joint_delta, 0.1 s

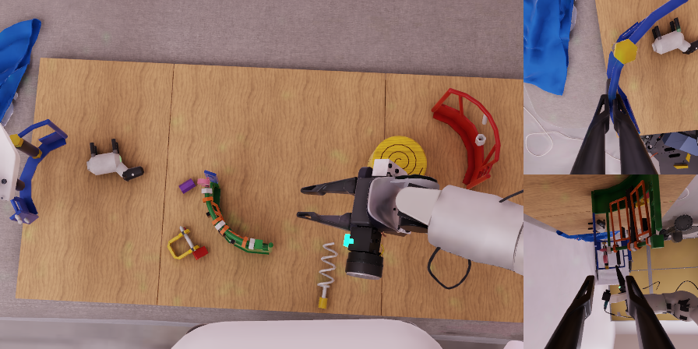R joints -83 -45 110 -9 -108 -13 -4, 262 -36 163, 14 80 -58, -98 21 6, 27. L joints -42 61 -29 18 -63 -11 73, 317 342 171, 29 -2 -96, -21 -98 -4, 6. Camera 141 26 1058, 18 0 -98, -3 -100 0

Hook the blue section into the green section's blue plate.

R500500500500500500500501 L406463411465582502440494
